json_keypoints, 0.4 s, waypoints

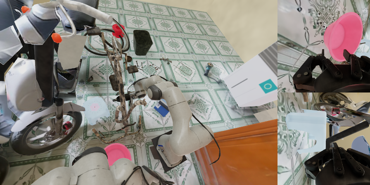R 549 -130 178, 5 100 -4, -1 4 100, 0. L -121 -71 197, 46 22 -86, 77 38 51, 61. Camera 80 1 1229, 39 -34 -86, -38 -91 18
{"right": {"points": [542.5, -250.1, 183.0, 548.7, -130.8, 168.0, 548.6, -129.9, 188.1]}, "left": {"points": [-176.1, -97.8, 299.8, -89.9, -55.8, 217.2, -152.2, -86.1, 176.0]}}

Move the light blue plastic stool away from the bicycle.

{"right": {"points": [553.8, -230.3, 164.9, 559.9, -112.7, 121.7, 559.5, -108.6, 194.8]}, "left": {"points": [-175.9, -97.9, 299.8, -90.0, -55.7, 217.0, -152.2, -86.0, 176.0]}}
